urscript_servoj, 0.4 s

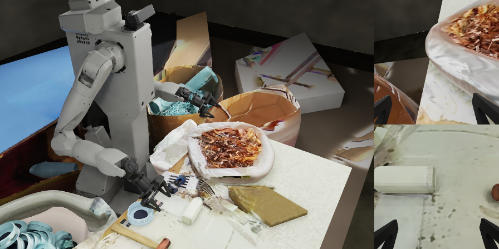R joints 27 -21 -28 114 -23 -45 12, 438 -509 102, 78 -7 -62, -10 -99 -2, 89. L joints -30 14 -1 -125 -6 26 -2, 453 252 120, 93 1 -36, -10 -95 -30, 89. Camera 886 -1454 1222, -28 78 -56, 94 34 0
servoj([0.4648, -0.3681, -0.4802, 1.9981, -0.4010, -0.7838, 0.2119]) # right
rq_move(3) # right
servoj([-0.5296, 0.2394, -0.0206, -2.1793, -0.1005, 0.4625, -0.0329]) # left
rq_move(3) # left

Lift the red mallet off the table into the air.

servoj([0.4590, -0.5012, -0.5190, 1.8829, -0.4919, -0.8209, 0.2364]) # right
